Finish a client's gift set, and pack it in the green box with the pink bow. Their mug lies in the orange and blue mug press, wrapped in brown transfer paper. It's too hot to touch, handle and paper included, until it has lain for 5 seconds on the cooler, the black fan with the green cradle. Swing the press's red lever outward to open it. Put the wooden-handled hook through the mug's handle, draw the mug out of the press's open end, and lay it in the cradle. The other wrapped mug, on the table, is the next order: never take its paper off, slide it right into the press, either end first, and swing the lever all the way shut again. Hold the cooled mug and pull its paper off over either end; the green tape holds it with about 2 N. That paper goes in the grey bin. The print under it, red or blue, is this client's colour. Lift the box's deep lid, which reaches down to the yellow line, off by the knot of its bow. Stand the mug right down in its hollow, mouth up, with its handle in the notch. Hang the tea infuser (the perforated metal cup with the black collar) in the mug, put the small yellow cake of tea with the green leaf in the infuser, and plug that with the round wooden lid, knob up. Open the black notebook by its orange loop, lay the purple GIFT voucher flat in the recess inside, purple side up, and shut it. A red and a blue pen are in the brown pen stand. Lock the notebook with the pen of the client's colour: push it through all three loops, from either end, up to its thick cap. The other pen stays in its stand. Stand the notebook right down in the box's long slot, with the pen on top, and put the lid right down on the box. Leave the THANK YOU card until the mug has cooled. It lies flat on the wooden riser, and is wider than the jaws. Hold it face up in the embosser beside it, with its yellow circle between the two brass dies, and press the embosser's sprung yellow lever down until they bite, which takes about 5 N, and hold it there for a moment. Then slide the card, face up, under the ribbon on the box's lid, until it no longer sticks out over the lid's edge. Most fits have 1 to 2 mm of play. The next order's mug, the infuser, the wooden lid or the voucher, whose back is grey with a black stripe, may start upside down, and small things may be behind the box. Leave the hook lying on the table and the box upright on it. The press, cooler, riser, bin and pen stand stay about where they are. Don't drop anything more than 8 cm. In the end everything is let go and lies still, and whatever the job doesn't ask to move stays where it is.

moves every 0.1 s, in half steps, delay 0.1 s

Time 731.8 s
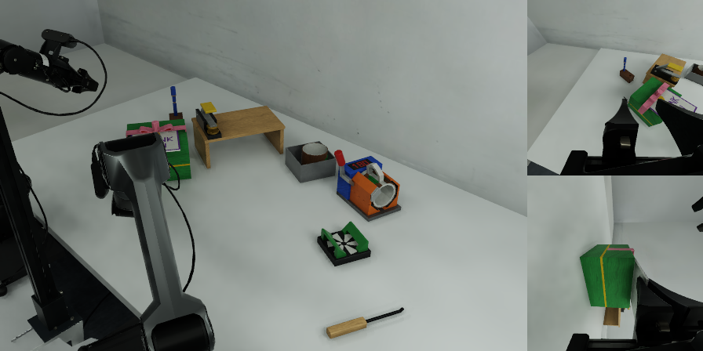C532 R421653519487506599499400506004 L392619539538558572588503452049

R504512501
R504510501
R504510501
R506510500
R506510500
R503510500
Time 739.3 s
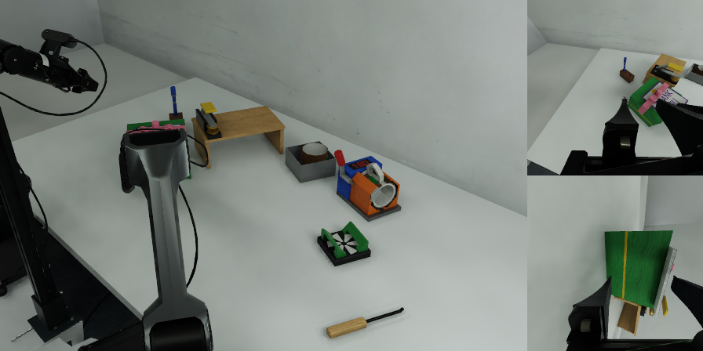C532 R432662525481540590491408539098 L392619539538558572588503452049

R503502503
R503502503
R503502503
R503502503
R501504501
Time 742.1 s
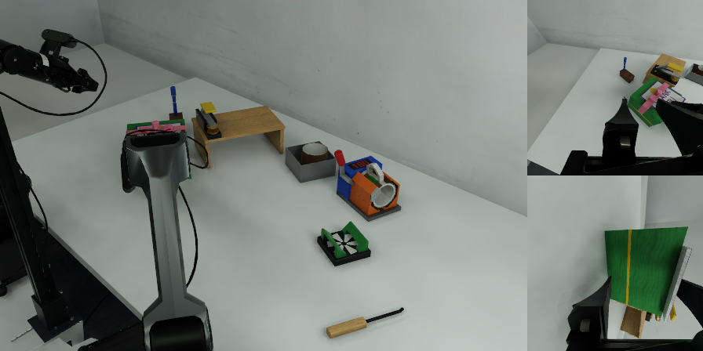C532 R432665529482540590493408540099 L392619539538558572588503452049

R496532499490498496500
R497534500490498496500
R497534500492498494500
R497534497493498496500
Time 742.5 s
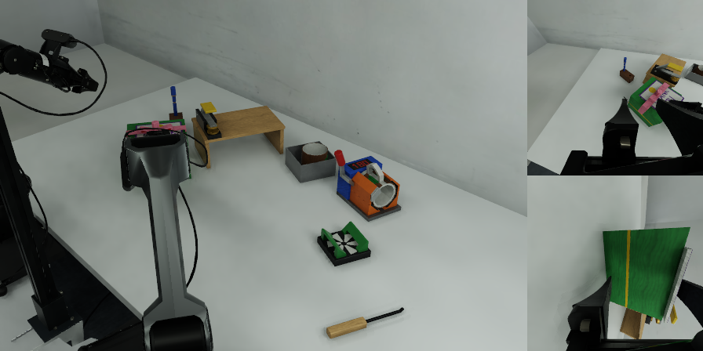C532 R431665530482541590493409540099 L392619539538558572588503452049

R499534499492498497500
R499534499492498497500
R499534499490500496500
R499534499490498496500
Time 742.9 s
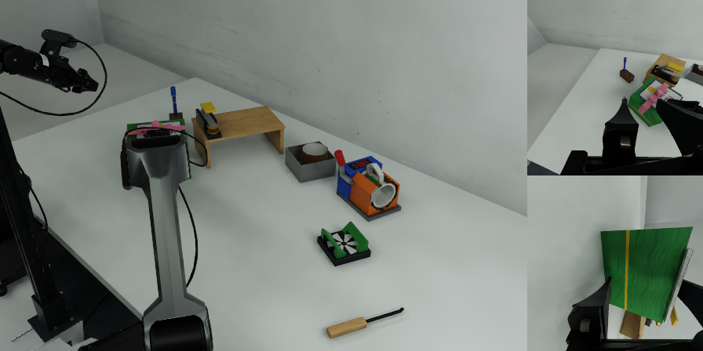C532 R431665531482540590494408540099 L392619539538558572588503452049

R499534499490498496500
R499534499490498496500
R499534499490498496500
R499534496490498496500
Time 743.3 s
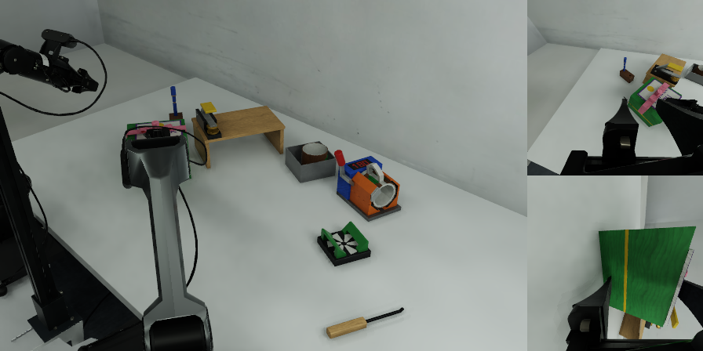C532 R431665533482540590493409540099 L392619539538558572588503452049

R499534493492498497500
R500534492492498497500
R500534492492500497500
R500534492492500497500
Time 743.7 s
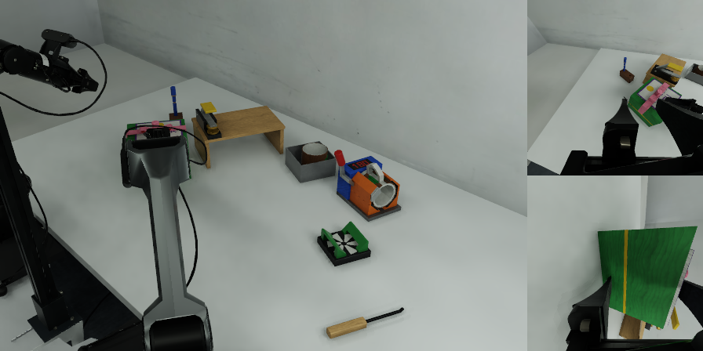C532 R430665533482540590493409540099 L392619539538558572588503452049

R500534492492498494500
R500532492492498497500
R500530492492498497500
R500530492492500497500
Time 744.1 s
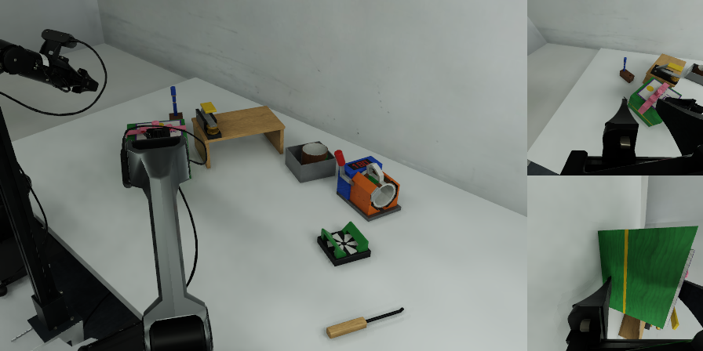C532 R430665533482540590493409540099 L392619539538558572588503452049

R500526492493500499500
R499524493494500497500
R499524493493500499500
R500522494493500499500
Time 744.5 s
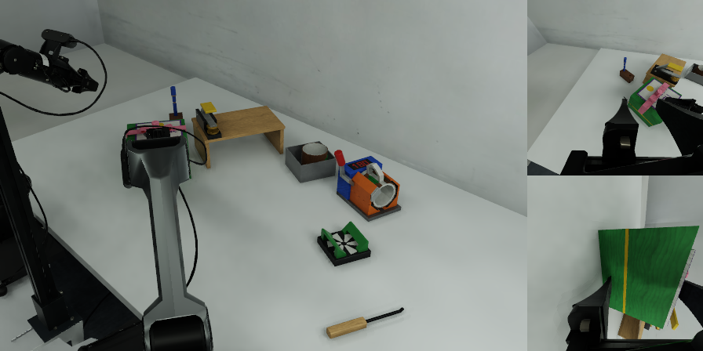C532 R431665533482540590492408539099 L392619539538558572588503452049

R501522493494500500500
R501522493494500500500
R499520493494500500500
R499520493494500500500
R499520493494500500500
R500520492494500500500
R501520493494500500500
R501522493493500499500
R499520493494500500500
R499520493493500499500
R500520494492500500500
R500520494490500498500
R499522496490500498500
R499520496490498498500
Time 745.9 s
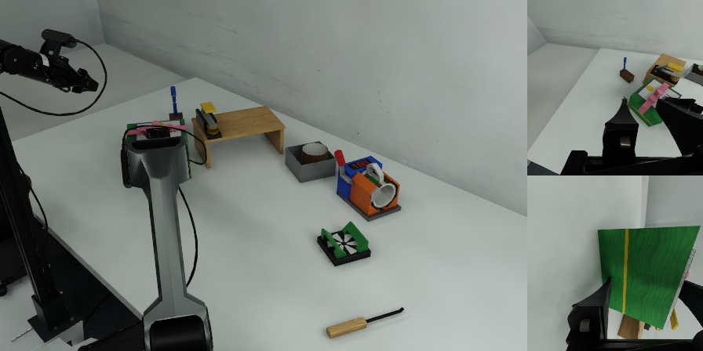C532 R430665534482540590492409540099 L392619539538558573588503452049

R499520496490498498500
R500522494487500498500
R500522494489500497500
R500522494489498497500
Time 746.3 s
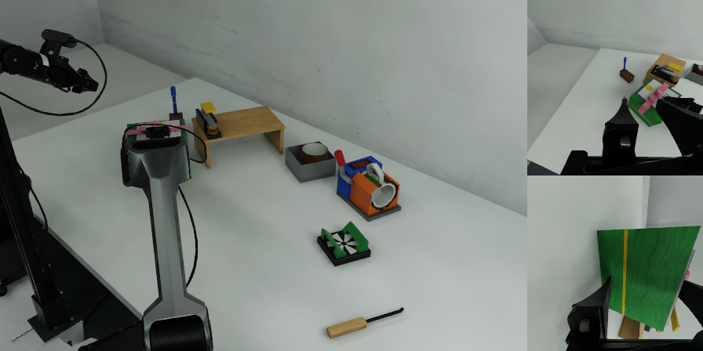C532 R430665534482542589492409541099 L392619539538558573588503452049

R500522494489500497500
R500522494490500498500
R500520494492498497500
R500520494493500499500
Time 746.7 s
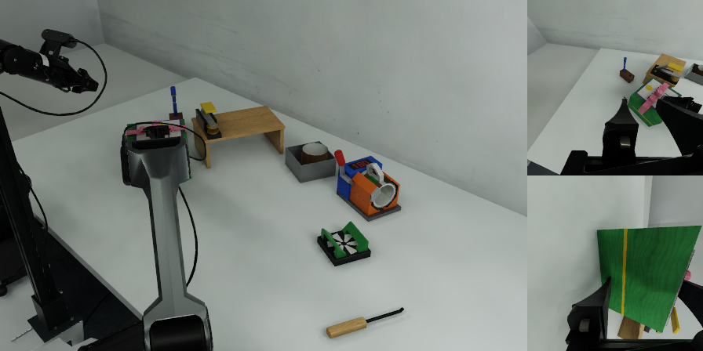C532 R430665534482544588491410543099 L392619539538558573588503452049

R500520494493500499500
R500510494
R499498496496500499500
R499488496497500500500
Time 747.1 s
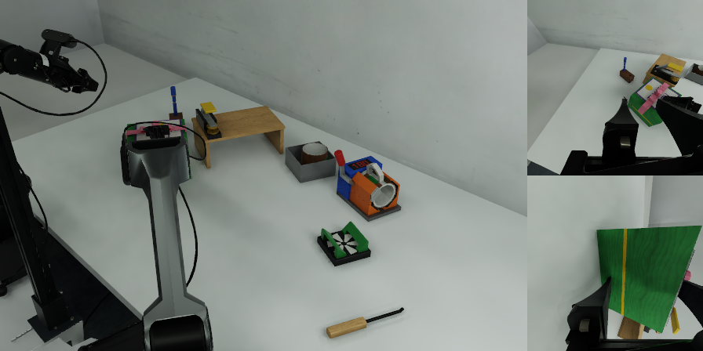C532 R430665535482544588491410543099 L392619539538558573588503452049

R500478497
R499468499501500501500
R500458500
R500460500
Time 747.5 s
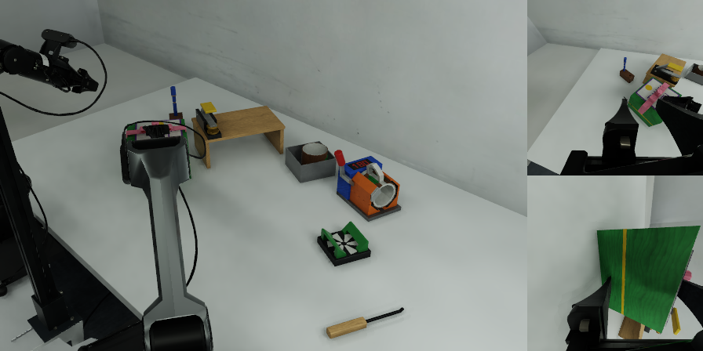C532 R430665534482546587491411545099 L392619539538558573588503452049

R499462501
R500462503506500500500
R500462503508500500500
R500462503507500501500
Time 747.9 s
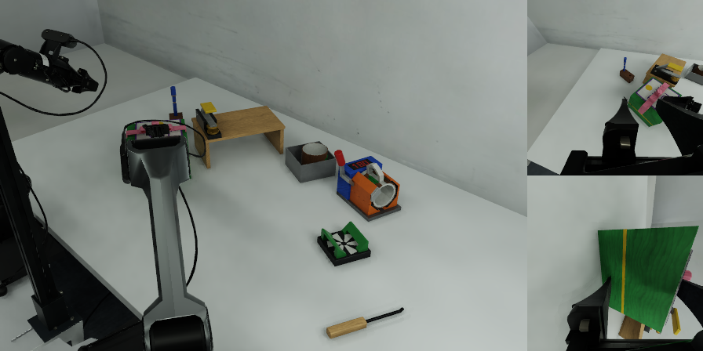C532 R430665534483547587490412546099 L392619539538558573588503452049

R500462503507500501500
R500464503507500501500
R499468504508500503500
R500470506510500502500
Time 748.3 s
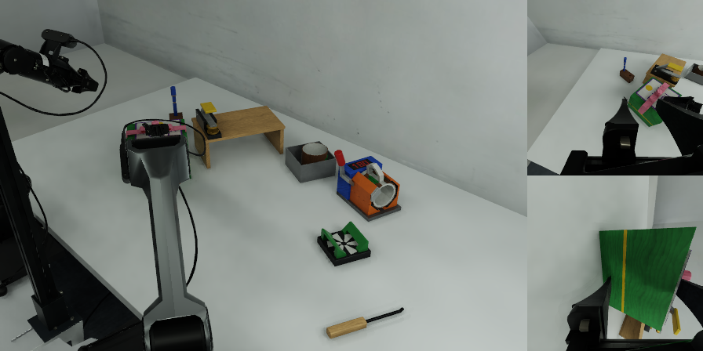C532 R430664533482548586490413547099 L392619539538558573588503452049

R499472507510500502500
R500474508508500500500
R500474508508500500500
R500476508508500500500
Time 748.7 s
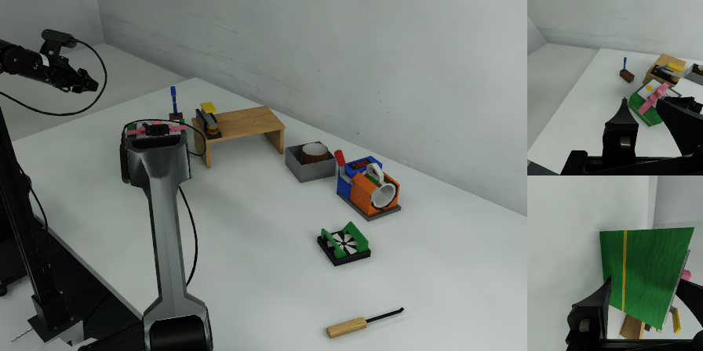C532 R430664533482548586491412547099 L392619539538558573588503452049

R499478507507500501500
R500484506
R499492504
R500494503
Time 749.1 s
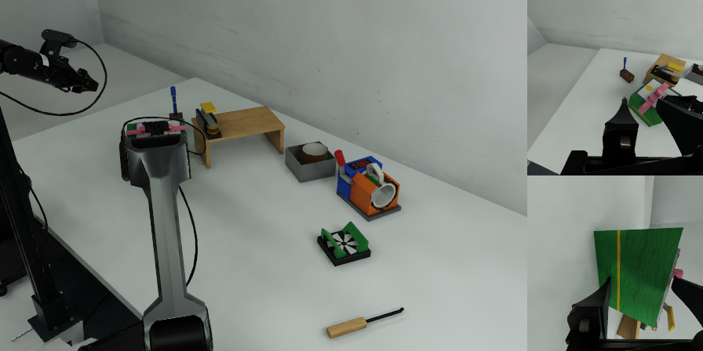C532 R430662534482546587491411545099 L392619539538558573588503452049

R500496503
hold
hold
hold
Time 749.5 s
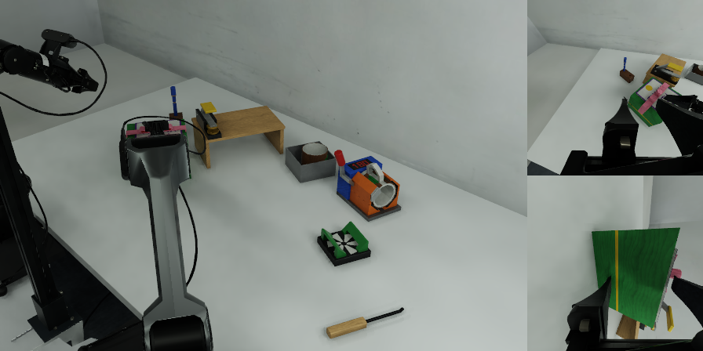C532 R430662534482546587491411545099 L392619539538558573588503452049

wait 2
R501490496
R503478494
R504470487
R506472480
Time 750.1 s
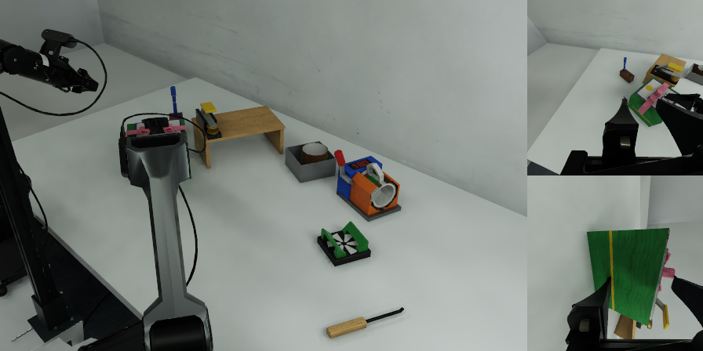C532 R430658534482544588492410543099 L392619539538558573588503452049

R507480470
R508488462493500499500
R509492458492500497500
R509490455493500499500
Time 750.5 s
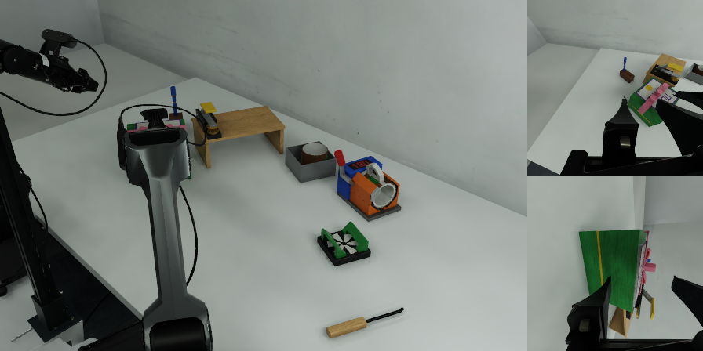C532 R431651531482543589492410542099 L392619539538558573588503452049

R508488448493500499500
R508488442493500499500
R511486439493500499500
R511484439
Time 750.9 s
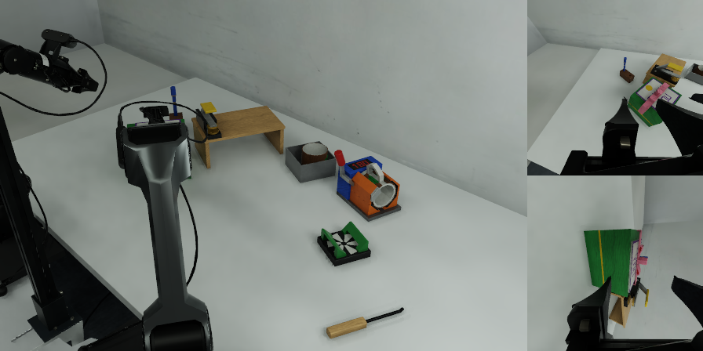C532 R433647523483544588491410543099 L392619539538558573588503452049

R522484448494504503500
R533486457493508507500
R566484461490518515500
R597478462487528524500
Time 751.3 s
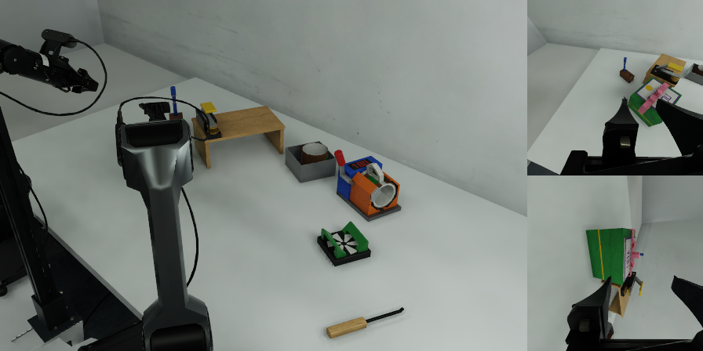C532 R437640516484543589494410543099 L392619539538558573588503452049

R625474456487538532500
R639470451485544537500
R644472441487546541500
R642474434487548544500
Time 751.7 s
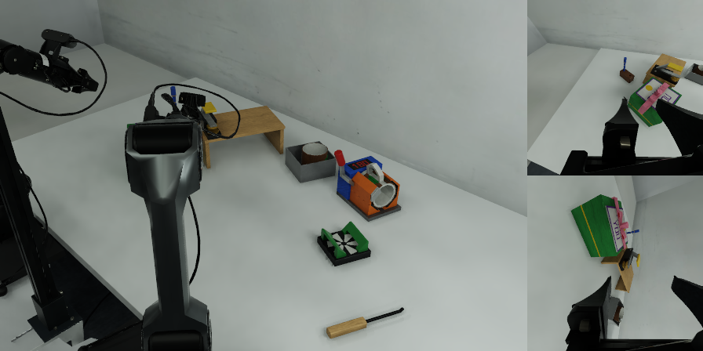C532 R458632510496544590518412544099 L392619539538558573588503452049

R637476422490550544500
R633478415491552545500
R626482405494554545500
R621486398495554544500
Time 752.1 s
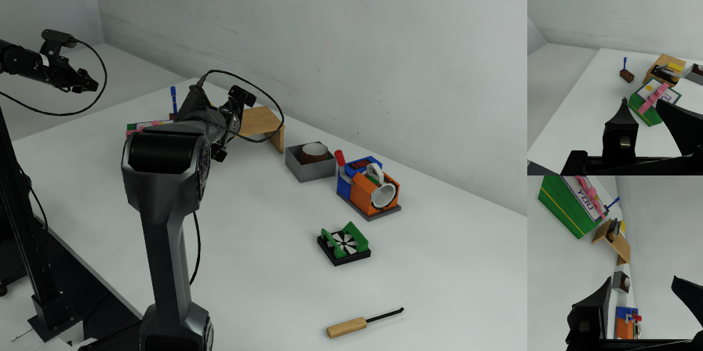C532 R482623499511546588551421534099 L392619539538558573588503452049

R614490388497556545500
R607492381499556545500
R598496371502560545500
R592498365504560544500
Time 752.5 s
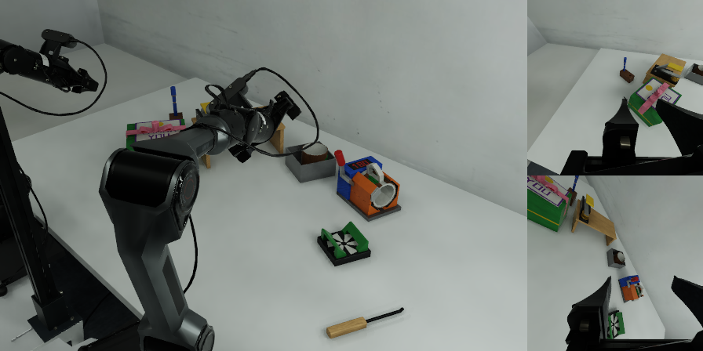C532 R503617481529548583576436511099 L392619539538558573588503452049

R581502357507564547500
R571506352509564547500
R557512346514568548500
R547516342516568545500
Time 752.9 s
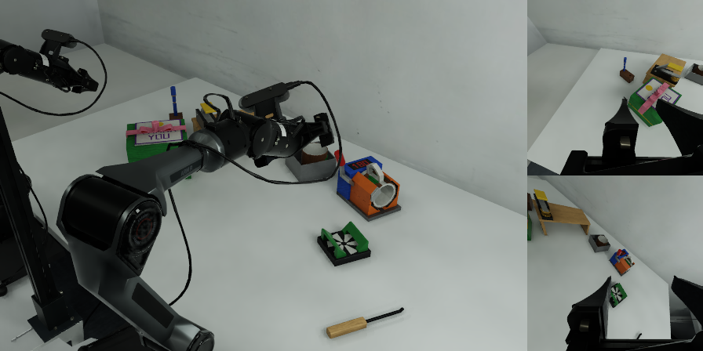C532 R518613458546551573587457475099 L392619539538558573588503452049

R530522342521570544500
R517528343522572543500
R504532361521566538500
R499534376519560534500
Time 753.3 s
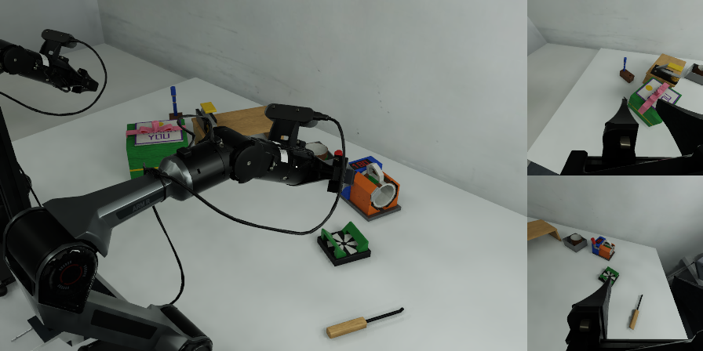C532 R524612431562553558575482436099 L392619539538558573588503452049

R493532407514546526500
R491530431510534521500
R493526462504518516500
R495524480498508510500
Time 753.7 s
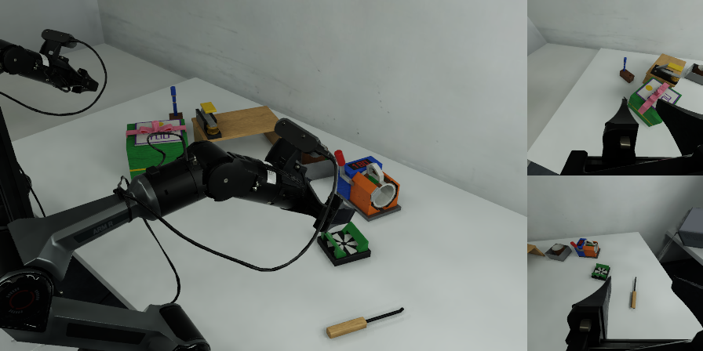C532 R524614416570554546556498417099 L392619539538558573588503452049

R494522494499502507500
R496522499496500507500
R494520500496498507500
R494520500494498506500
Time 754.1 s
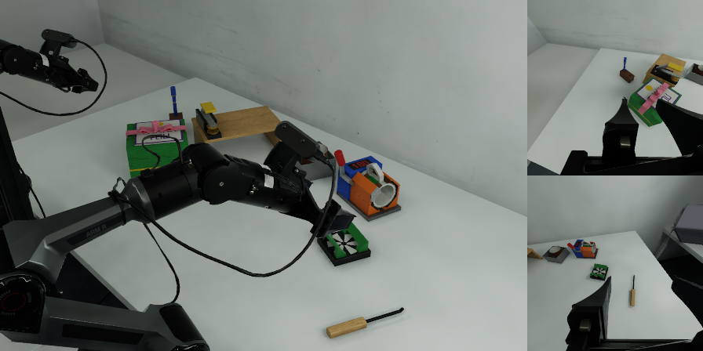C532 R524614414571554545554499416099 L392619539538558573588503452049

R497518500496498504500
R497512500
R499506501
hold
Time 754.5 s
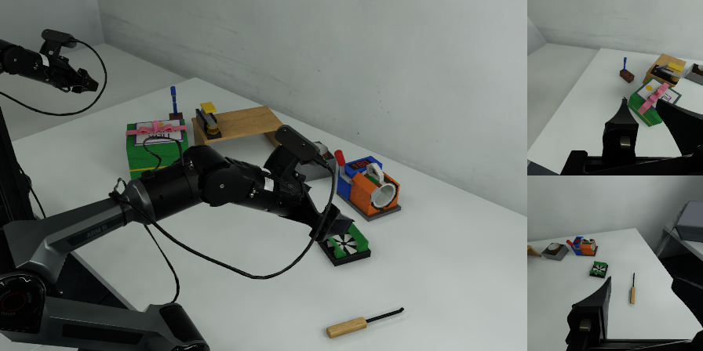C532 R523616414570556544554499416099 L392619539538558573588503452049

hold
hold
hold
hold
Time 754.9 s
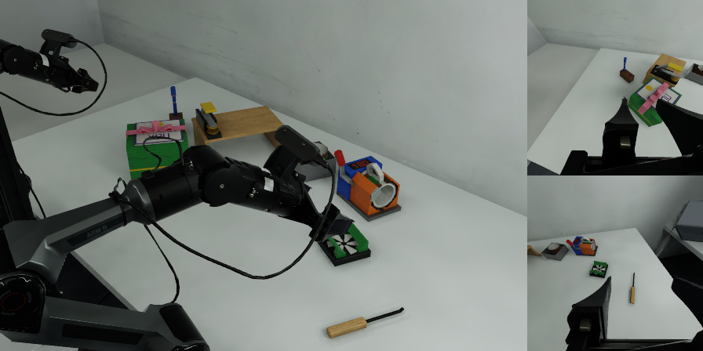C532 R523616414570556544554499416099 L392619539538558573588503452049

hold
hold
hold
hold
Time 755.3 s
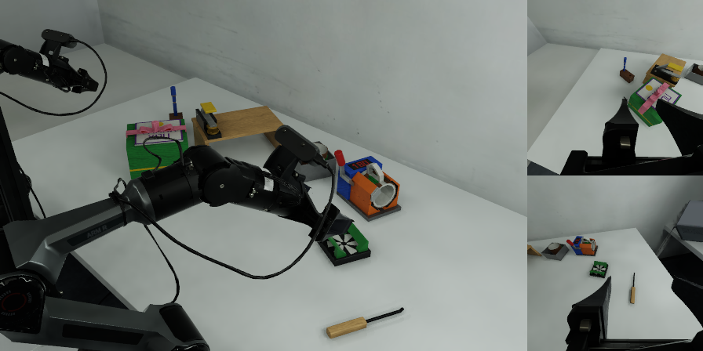C532 R523616414570556544554499416099 L392619539538558573588503452049

hold
hold
hold
hold
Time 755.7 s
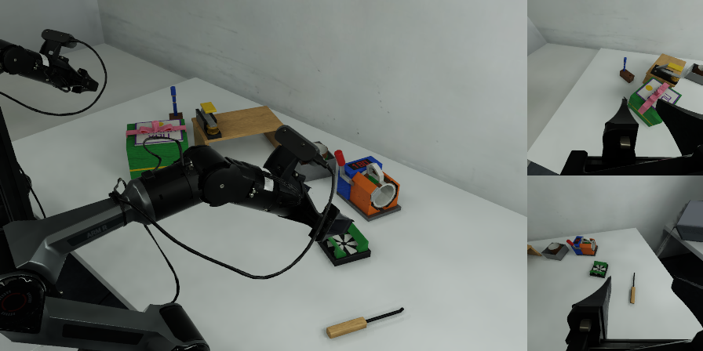C532 R523616414569557544554499416099 L392619539538558573588503452049

done
